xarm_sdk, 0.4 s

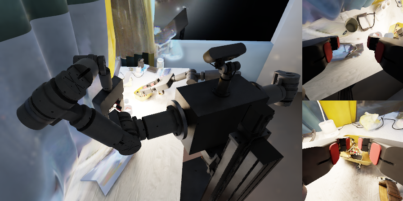R 701 129 67, 52 66 -54, 75 -66 -10, 38. L 324 421 221, 31 -2 -95, 60 -78 21, 106. Camera -431 449 981, 71 -25 -66, -33 -94 0
right.set_servo_cartesian([701.1, 129.0, 66.9, -169.6, -56.7, 39.9])
right.set_gripper_position(304)
left.set_servo_cartesian([323.6, 421.0, 220.8, 167.8, -13.1, 40.3])
left.set_gripper_position(850)

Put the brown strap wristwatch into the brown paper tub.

right.set_servo_cartesian([666.8, 57.7, 109.6, -172.6, -57.9, 38.6])
right.set_gripper_position(333)
